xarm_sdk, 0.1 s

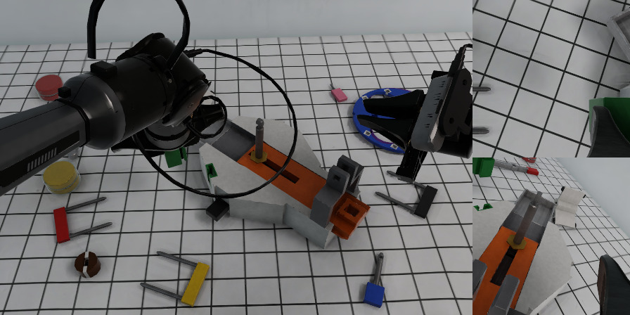R 412 -121 183, 55 79 -28, 81 -42 40, 15. L 419 150 138, 49 15 -86, 33 -94 2, 21. Camera 17 48 581, 64 1 -77, -1 -100 -2
right.set_servo_cartesian([412.0, -121.3, 182.9, 124.6, -60.6, 114.2])
right.set_gripper_position(129)
left.set_servo_cartesian([419.2, 149.7, 137.6, 178.5, -31.2, 20.3])
left.set_gripper_position(183)

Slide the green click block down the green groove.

right.set_servo_cartesian([412.1, -121.3, 183.2, 124.4, -60.7, 114.3])
right.set_gripper_position(126)
left.set_servo_cartesian([418.4, 132.2, 135.9, 179.8, -31.1, 19.7])
left.set_gripper_position(0)
